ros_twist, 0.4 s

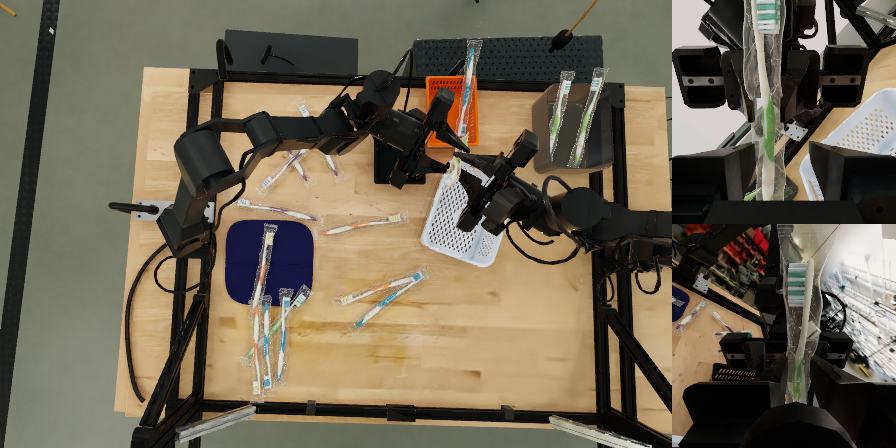R 129 -45 232, 52 85 -8, 65 -33 69, 17. L 142 -57 198, -41 -91 -6, -64 33 -69, 42. Camera -48 154 873, 10 0 -100, 3 -100 0

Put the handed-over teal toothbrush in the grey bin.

right_twist: {linear: {x: -0.001, y: -0.009, z: 0.001}, angular: {x: 0.00, y: 0.00, z: 0.00}}
right_gripper: {position: 0.000}
left_twist: {linear: {x: 0.001, y: 0.014, z: -0.003}, angular: {x: 0.00, y: 0.00, z: 0.00}}
left_gripper: {position: 0.042}
